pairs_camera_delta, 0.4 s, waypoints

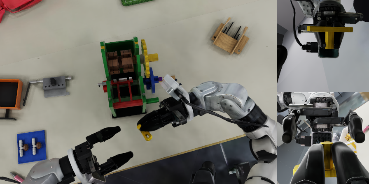R 12 75 633, -90 38 -19, -37 -48 79, 10. L -38 112 630, 91 -39 16, -36 -50 79, 73. Camera 835, 0 -25 -97

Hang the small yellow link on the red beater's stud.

R: rotation rx=+0.0 ry=+0.0 rz=+0.0 grip=-10 | L: position x=+45 y=-18 z=+10 rotation rx=-0.6 ry=-0.3 rz=-0.1 grip=-1
